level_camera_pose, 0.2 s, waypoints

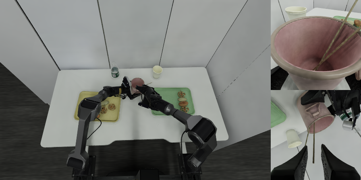R 75 849 517, -17 60 78, -90 -42 13, 25. L 22 990 589, 85 41 34, 37 -1 -93, 98. Camera 1034, 1 86 50, 100 -2 0
R519712379483560578410458513025 L506748397585541534537499407098

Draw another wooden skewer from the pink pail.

R519712379483560578410458513026 L506748397585541534537499407100
